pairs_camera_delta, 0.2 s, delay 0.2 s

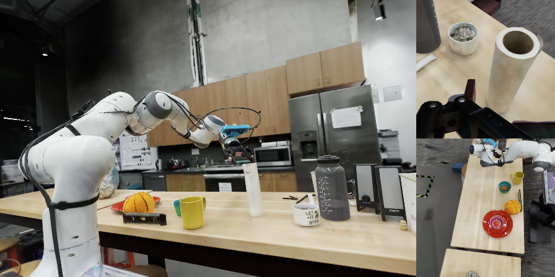R 158 105 927, 29 50 -82, -95 5 -30, 84. Camera 291, -11 -99 4

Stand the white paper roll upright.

position x=+0 y=-3 z=+3 rotation rx=+0.1 ry=-0.2 rz=-0.4 grip=+1
